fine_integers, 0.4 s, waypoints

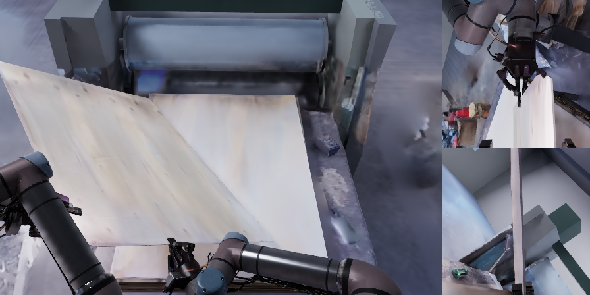R 248 163 395, 87 48 -3, 30 -49 82, 4. L 183 413 576, 19 -80 -57, -31 50 -81, 60. Camera -556 20 1494, 75 -1 -66, 0 -100 1
24791,16276,39526,15304,13689,19464,403,18299,41270,57610,-5714,26988,-14529,6010

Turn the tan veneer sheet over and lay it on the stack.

24906,16297,40020,15433,13644,19522,3,17366,45208,60376,-5674,26992,-14511,5970
